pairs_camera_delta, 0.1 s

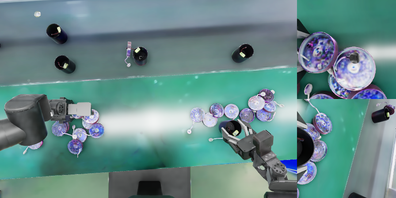R 308 104 764, -34 -58 74, 89 -45 6, 61. L -322 51 849, 0 10 100, 1 100 -10, 45. Camera 866, 0 -10 -99

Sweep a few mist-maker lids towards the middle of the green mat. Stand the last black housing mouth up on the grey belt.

R: position x=-12 y=-61 z=-15 rotation rx=+1.0 ry=+0.7 rz=+1.0 grip=-41 | L: position x=+53 y=-6 z=+0 rotation rx=+0.0 ry=+0.8 rz=+3.4 grip=-1
